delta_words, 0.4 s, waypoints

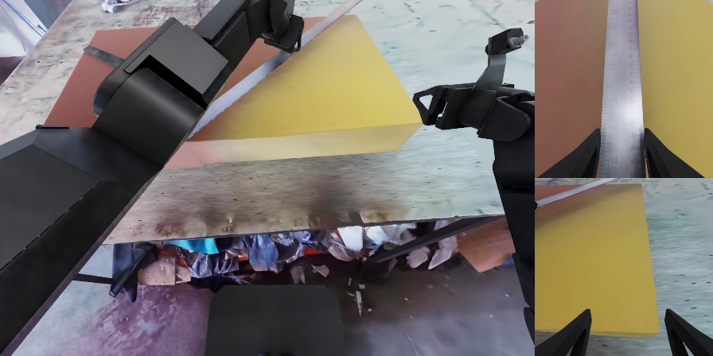R 326 289 353, -13 46 88, 99 1 14, 63. L 62 316 594, 44 72 53, 78 -2 -62, 37. Base. Camera 503, -1 86 50, 100 1 0

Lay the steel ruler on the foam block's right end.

R right 0 tipaway 0 open 1 L right 13 down 19 near 1 cw 1 close 13 B500500500
